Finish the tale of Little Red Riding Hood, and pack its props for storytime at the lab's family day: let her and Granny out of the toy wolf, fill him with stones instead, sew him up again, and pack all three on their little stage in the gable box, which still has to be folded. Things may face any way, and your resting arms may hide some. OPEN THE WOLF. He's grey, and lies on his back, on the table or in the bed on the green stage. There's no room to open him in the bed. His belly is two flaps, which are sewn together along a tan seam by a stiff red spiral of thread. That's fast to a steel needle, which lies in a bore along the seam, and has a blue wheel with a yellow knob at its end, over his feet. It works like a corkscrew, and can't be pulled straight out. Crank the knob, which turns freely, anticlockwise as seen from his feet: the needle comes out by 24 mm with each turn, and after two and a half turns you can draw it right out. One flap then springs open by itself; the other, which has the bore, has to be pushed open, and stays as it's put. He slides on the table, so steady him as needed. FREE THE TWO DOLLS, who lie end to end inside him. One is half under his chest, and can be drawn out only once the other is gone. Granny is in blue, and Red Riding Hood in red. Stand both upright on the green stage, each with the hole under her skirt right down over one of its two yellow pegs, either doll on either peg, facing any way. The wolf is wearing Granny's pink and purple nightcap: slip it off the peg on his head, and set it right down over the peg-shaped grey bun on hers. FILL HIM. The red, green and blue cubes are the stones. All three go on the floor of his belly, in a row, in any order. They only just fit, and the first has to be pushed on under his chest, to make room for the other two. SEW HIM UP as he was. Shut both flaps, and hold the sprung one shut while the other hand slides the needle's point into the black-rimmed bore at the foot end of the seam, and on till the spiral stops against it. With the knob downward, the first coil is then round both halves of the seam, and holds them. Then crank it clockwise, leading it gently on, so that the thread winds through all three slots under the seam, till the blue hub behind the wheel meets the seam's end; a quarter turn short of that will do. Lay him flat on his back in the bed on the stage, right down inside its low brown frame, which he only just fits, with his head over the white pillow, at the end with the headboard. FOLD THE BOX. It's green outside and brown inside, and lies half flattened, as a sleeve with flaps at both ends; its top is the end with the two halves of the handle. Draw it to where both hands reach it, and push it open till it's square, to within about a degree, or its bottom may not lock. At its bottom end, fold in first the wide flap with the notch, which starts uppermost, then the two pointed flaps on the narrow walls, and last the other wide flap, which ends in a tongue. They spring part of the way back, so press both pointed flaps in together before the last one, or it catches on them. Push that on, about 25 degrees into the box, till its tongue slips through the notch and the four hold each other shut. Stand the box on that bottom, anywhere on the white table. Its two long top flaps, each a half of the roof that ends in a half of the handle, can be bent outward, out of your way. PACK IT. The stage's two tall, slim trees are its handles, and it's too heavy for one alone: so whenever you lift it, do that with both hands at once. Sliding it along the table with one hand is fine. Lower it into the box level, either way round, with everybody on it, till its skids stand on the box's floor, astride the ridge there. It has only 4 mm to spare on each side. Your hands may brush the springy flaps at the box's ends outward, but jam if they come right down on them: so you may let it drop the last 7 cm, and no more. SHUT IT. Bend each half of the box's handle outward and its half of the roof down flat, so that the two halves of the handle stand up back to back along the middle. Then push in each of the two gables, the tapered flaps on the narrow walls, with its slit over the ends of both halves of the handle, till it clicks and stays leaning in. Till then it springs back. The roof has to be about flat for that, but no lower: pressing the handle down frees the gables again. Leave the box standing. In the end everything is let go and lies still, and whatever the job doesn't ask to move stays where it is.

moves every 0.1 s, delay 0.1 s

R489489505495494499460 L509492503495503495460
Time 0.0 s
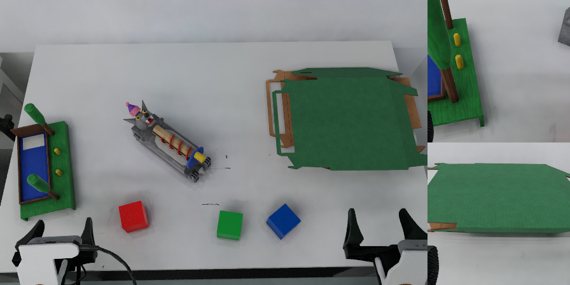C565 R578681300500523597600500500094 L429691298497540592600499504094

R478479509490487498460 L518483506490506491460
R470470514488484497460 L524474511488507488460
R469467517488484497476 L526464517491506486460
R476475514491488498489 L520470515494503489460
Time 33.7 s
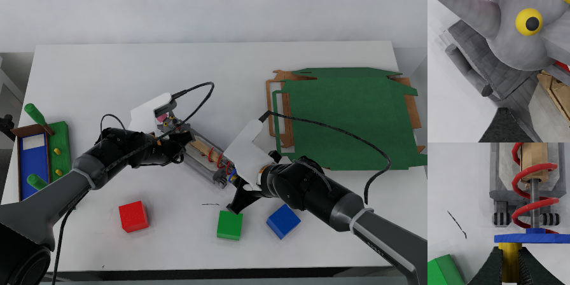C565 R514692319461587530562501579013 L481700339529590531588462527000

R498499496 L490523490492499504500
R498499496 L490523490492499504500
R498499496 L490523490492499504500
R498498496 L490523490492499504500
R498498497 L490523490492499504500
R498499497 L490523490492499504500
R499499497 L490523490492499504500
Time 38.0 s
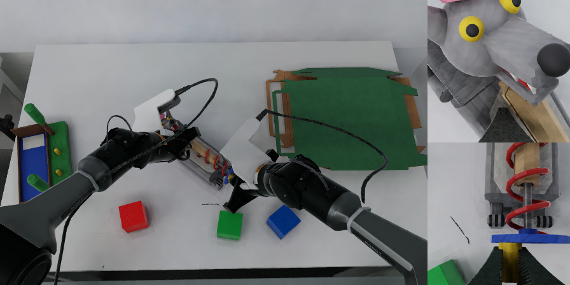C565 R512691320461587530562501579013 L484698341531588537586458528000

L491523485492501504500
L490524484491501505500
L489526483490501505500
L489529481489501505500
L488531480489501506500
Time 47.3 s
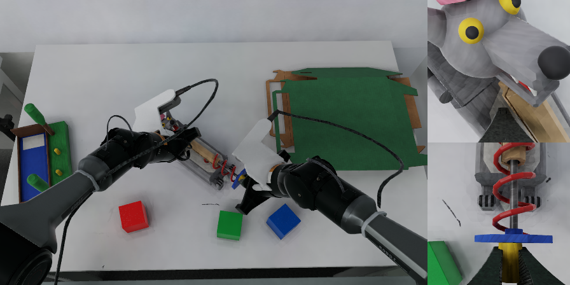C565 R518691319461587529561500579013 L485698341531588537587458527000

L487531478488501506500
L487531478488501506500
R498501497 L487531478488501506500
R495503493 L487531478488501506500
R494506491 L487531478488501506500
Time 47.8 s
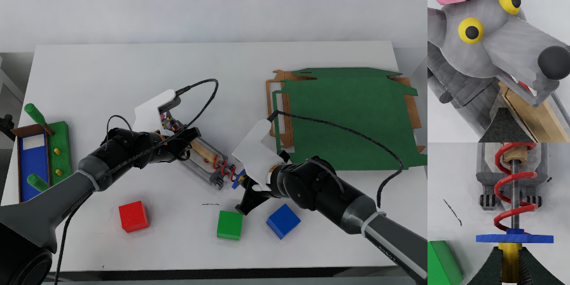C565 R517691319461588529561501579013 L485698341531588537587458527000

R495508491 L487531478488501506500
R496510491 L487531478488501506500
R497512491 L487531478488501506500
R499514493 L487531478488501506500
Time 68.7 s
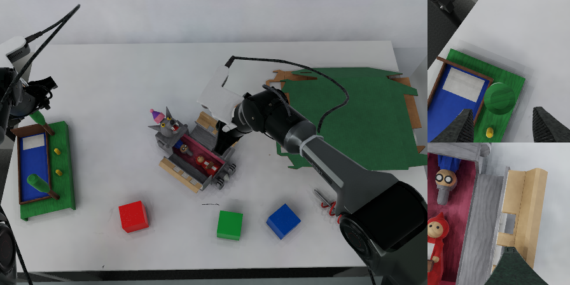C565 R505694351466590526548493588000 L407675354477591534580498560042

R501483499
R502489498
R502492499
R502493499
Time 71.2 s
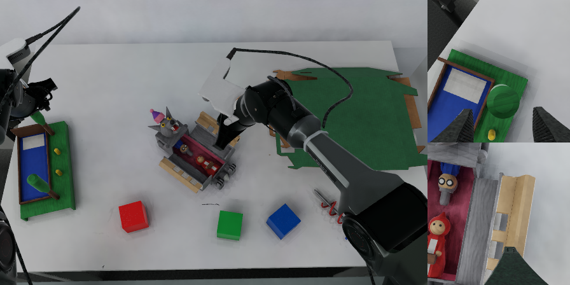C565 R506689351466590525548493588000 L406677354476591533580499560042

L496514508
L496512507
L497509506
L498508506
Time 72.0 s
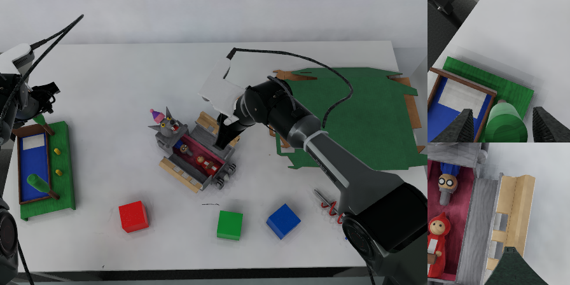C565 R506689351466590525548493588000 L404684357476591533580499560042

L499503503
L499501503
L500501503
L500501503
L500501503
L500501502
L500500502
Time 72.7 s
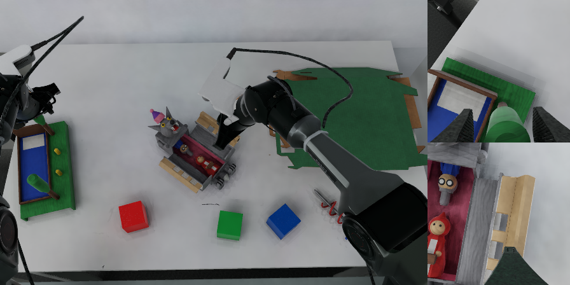C565 R506689351466590525548493588000 L404685357476591533580499560042

hold
hold
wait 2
L500500501500500500493
L500500501500500500493
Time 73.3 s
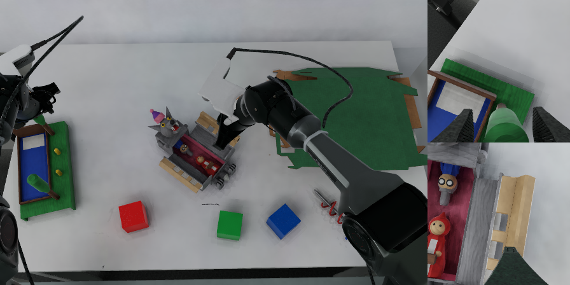C565 R506689351466590525548493588000 L404685357476591534580499561041

L500501501500500500486
L500500501500500500486
L500500501500500500486
L500499501501500500486
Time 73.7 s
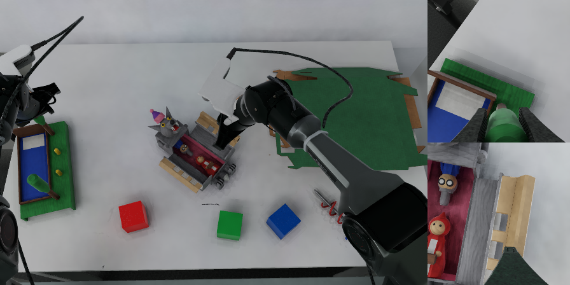C565 R506689351466590525548493588000 L404685357476591533579499561023

L500499501501500500487
L500499501500500500493
L500499501500500500493
L500499501500500500493
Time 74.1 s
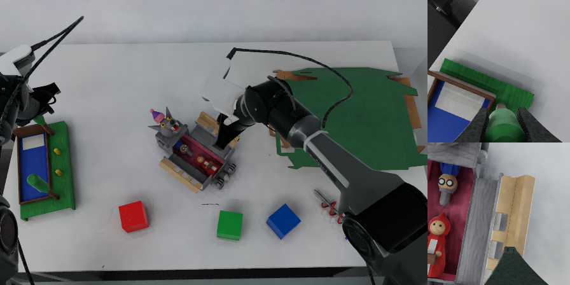C565 R506689351466590525548493588000 L404685357476591533579499561022

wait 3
L506498510501506500490
L512497520501511500490
L518496527502516500490
L522495531502519500490
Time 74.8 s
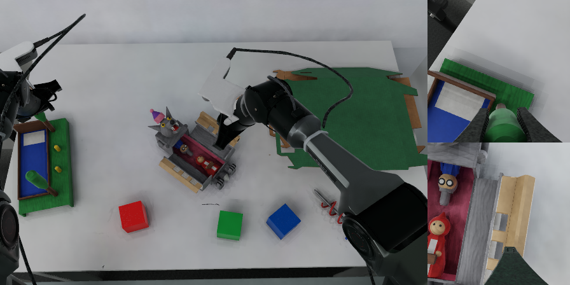C565 R506689351466590525548493588000 L404685361477591535583499556022

L526494531502520500490
L527493531502521499490
L527493530502521499490
L526493528502520499490
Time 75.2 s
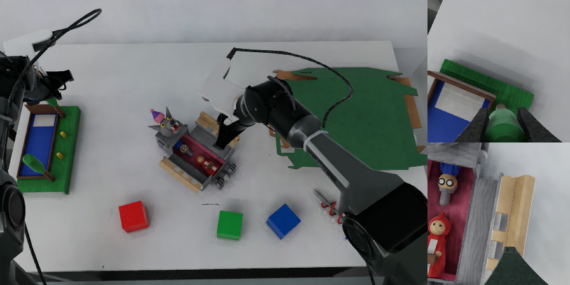C565 R506689351466590525548493588000 L410685370485591539592499538022

L521493519502514499490
L520493516502513499490
L519492515502513499490
L520492515502513499490
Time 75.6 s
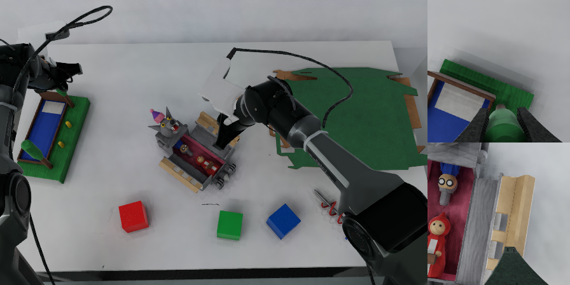C565 R506689351466590525548493588000 L414685377491591541597499523022

L518493511502510498490
L517493509502508498490
L516493508502508498490
L517493509502508498490
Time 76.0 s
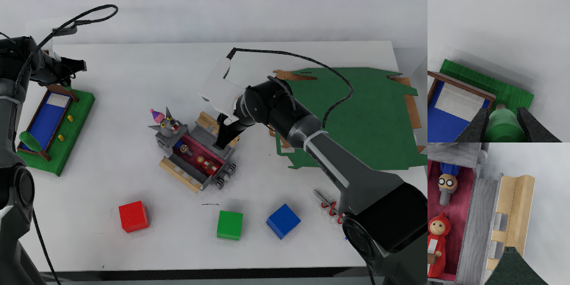C565 R506689351466590525548493588000 L416685380494591542599500514022

L517493509502508498490
L518493509502508498490
L517493508501508498490
L516493505501506497490
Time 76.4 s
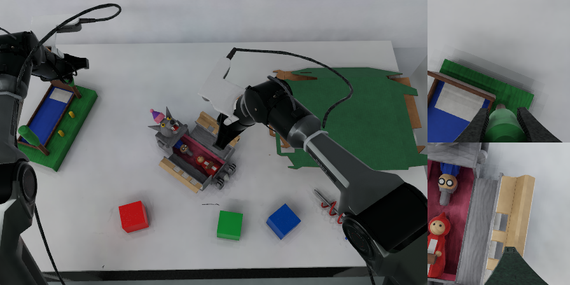C565 R506689351466590525548493588000 L417685383497591542600500507022

L514493502502504497490
L513494501502503497490
L513494501502502497490
L513493501502502497490
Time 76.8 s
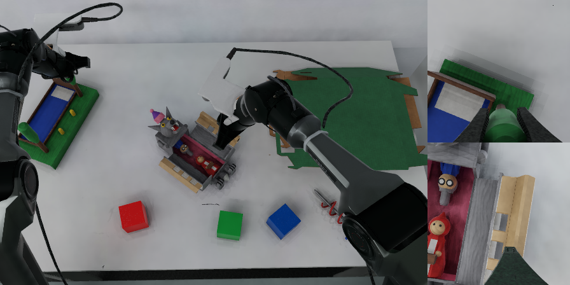C565 R506689351466590525548493588000 L418685384498591542600500505022

L513493501502502497490
L513493501502502497490
L513494500502502497490
L513493500502502497490
L511494500502502498490
L508494500
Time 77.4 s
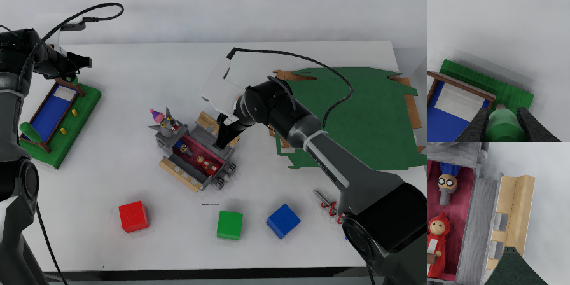C565 R506689351466590525548493588000 L419685384499591542600499504022

L508494500
L508494500
L508493500
L508493500
L508494500
L508493500
L508493500
L508493500
L508494500
L507494500
L507494500
L506494500
L506494500
L506494500
L506494500501500499521
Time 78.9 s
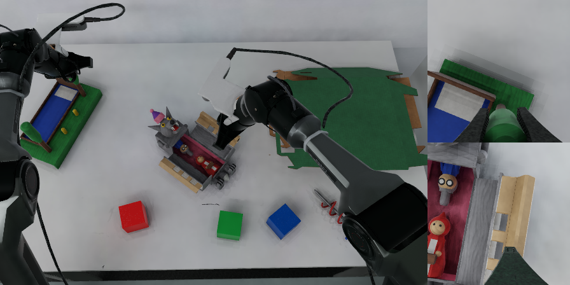C565 R506689351466590525548493588000 L420685384499591542600499504022

L505494500501500499521
L505494500502500498513
L502494500
L502494500
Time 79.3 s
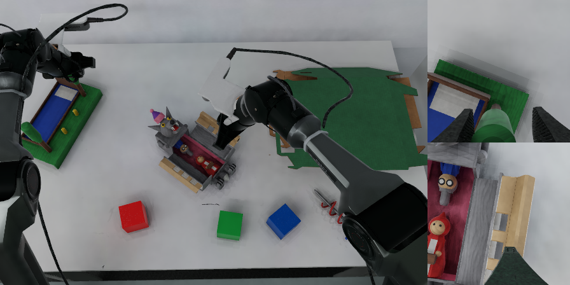C565 R506689351466590525548493588000 L421685384500591542600499502042

L501493500
L501493500
L501493500
L501493500
L501492500
L501492501
L501492501
L501492501
L501492501
L501492501
L501492501
L501492501
L501492501
L501492501
L501492501
L500494500
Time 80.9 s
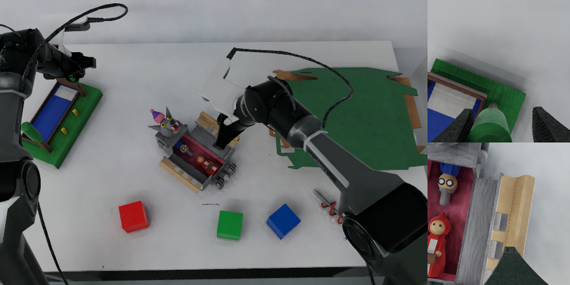C565 R506689351466590525548493588000 L422685384501591542600498503042

L499496500
L499498500
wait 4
R496504486497503499531
R492508472494507498531
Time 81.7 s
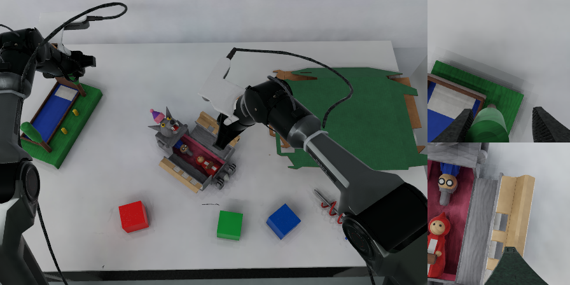C565 R506689351466590526548494587005 L422684384501590543600497503042

R489513460492510497521
R492513468493507497500
R492517473494506497500
R493519477495506498500
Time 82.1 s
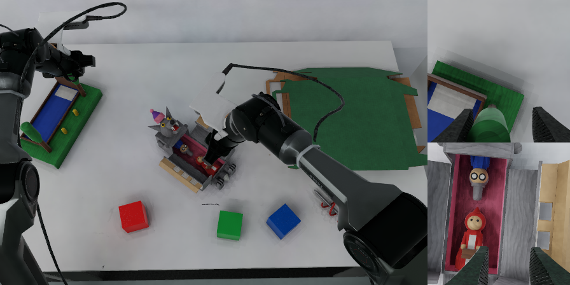C565 R502690341469592523556498583030 L422684384501590543600497503042

R493520477495506498500
R493516483496504498500
R494516492
R496517498
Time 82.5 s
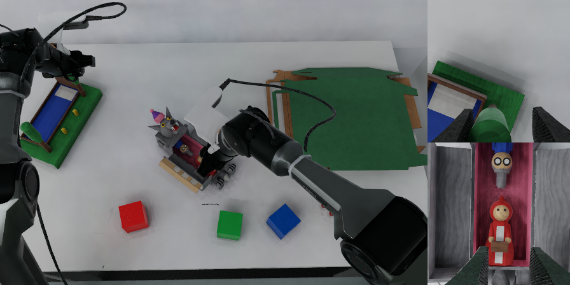C565 R500694335472594520561501580030 L422684384501590543600497503042

R496519501
R497520501
R497520500
R497519500500499499500
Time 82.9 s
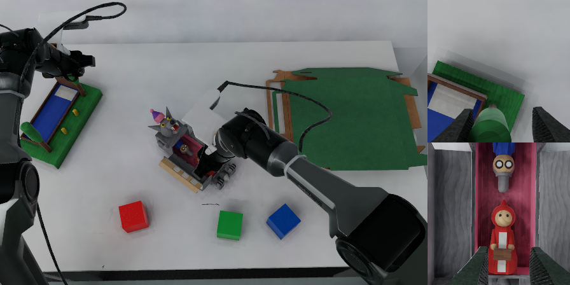C565 R499697336472594520561501579030 L422684384501590543600497503042

R497519500
R497518499
R498515498
R499512497
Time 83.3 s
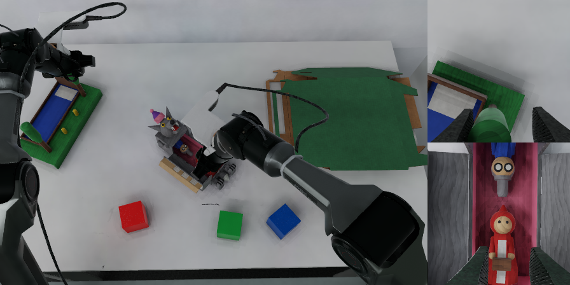C565 R498699337472594521561501579030 L422684384501590543600497503042

R500511497
R500510497
R500508498
R500507499
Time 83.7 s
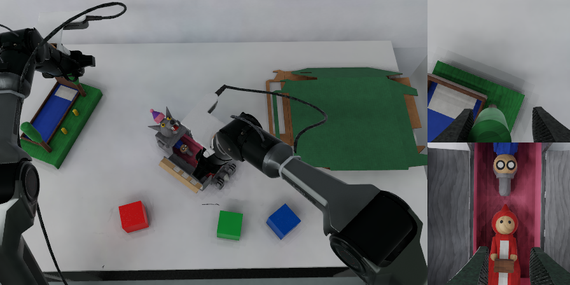C565 R498700336472594521561501579030 L422684384501590543600497503042

R500506499
R500506499
R500506499
R500506499
R500506499
R500506499
R500505498
R500503499
hold
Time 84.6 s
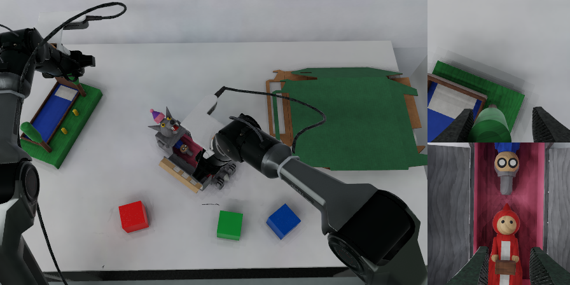C565 R498702336472594520561501579030 L422684384501590543600497503042

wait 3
R500504501
R499508501
R498511502
R498513502
R498509501
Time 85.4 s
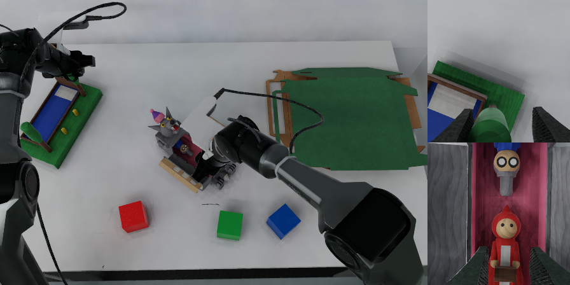C565 R497704336473594520561501579030 L422684384501590543600497503042

R498508501
R497507501
R497507501
R497507502
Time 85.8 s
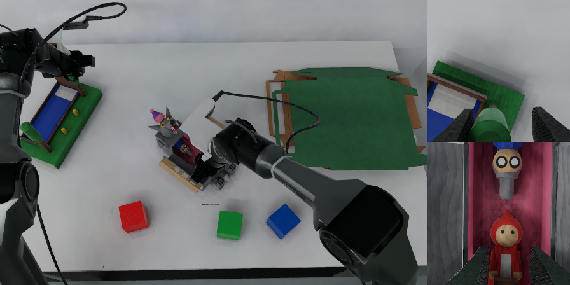C565 R497708337473594520561501579030 L422684384501590543600497503042

R497506502
R497506502
R497503502
R498500501
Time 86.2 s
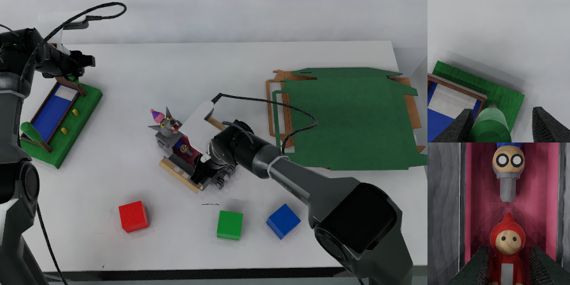C565 R496711337473594520561501579030 L422684384501590543600497503042

R499498501
R499497501
R499497500
R499497500
R499497500
R499497500
R499497500
R499497500
R499498500
R499498501
R499498501
R499497501
R499498500
R499498501
R499498501
R499498500
R499497501
R499498501
R499498501
R499498501
R499498500
R499497501
R499498501
R499498501500500501469
R499498501500500501469
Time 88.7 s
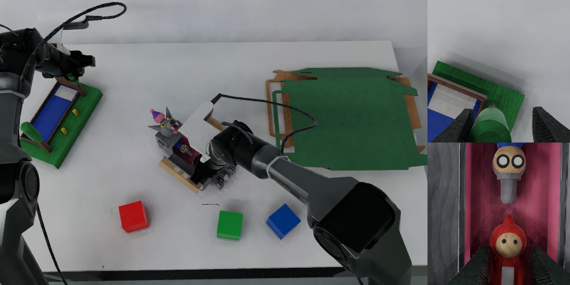C565 R496711337473594520561501579026 L422684384501590543600497503042

R499498501500500501479
R499498501501500501479
R500498501501500501479
R500498501
hold
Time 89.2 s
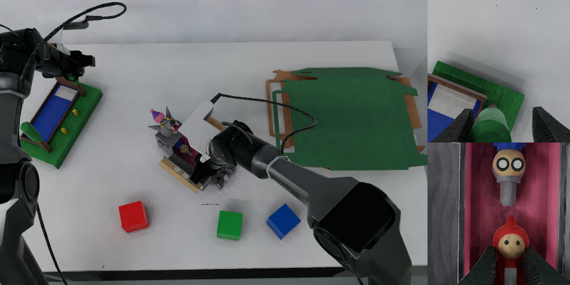C565 R496711338473594520560500580021 L422684384501590543600497503042

hold
hold
hold
hold
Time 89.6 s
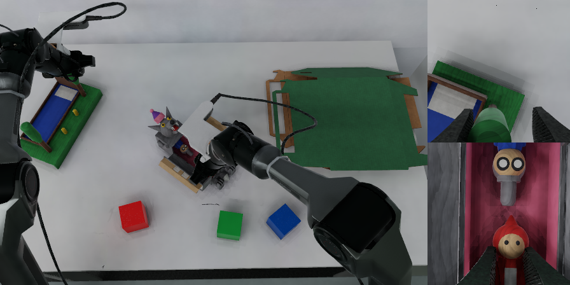C565 R496711338473594521560500580021 L422684384501590543600497503042

hold
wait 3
R499489501 L501483491499499500500
R499478501 L502467482499498499500
R500465500 L502471474498491495500
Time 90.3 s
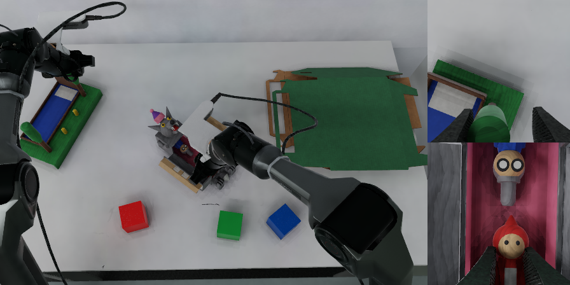C565 R496709338472594521560500580021 L422681383502590543600497503042

R502457499 L502483472498485492500
R504455496 L501500475496483490506
R505455494 L502511478495483490506
R505458493499500498490 L502513482496484491500
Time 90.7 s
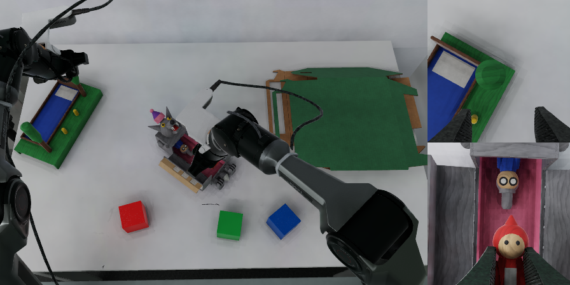C565 R496696337471593521560501580021 L423674375502591542598490517046

R499475482499495498490 L502512483497484491500
R492493470499490498490 L502511484497485491500
R486505463499487498490 L503511485497485491500
R484513458499485498490 L503512485496485491500
